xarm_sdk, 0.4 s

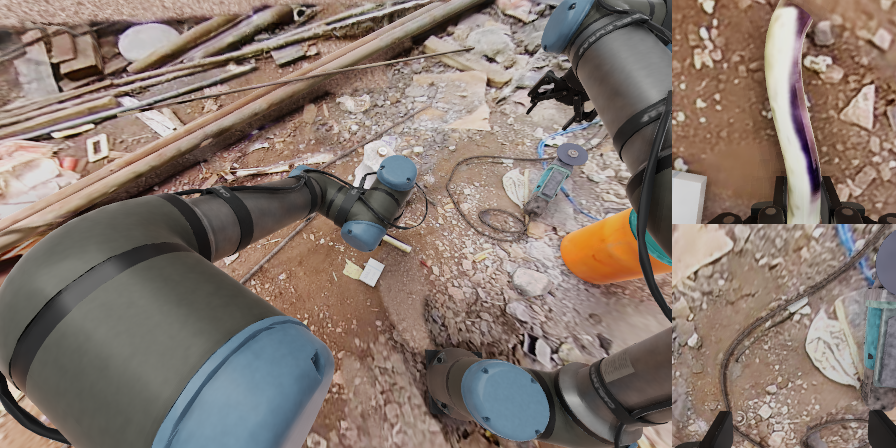R 622 -500 241, 0 0 -100, -56 -83 0, 88. L 377 -93 32, -1 1 -100, 96 -29 -1, 23. Camera 80 9 776, 40 3 -92, 4 -100 -2
right.set_servo_cartesian([622.1, -500.4, 240.6, -179.9, 0.0, -34.1])
right.set_gripper_position(850)
left.set_servo_cartesian([376.5, -92.7, 31.7, -179.6, -0.4, 73.3])
left.set_gripper_position(227)

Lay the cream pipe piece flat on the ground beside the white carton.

right.set_servo_cartesian([621.8, -500.5, 240.9, -179.9, 0.0, -34.2])
left.set_servo_cartesian([376.9, -93.2, 20.5, -179.7, -0.3, 73.4])
left.set_gripper_position(3)
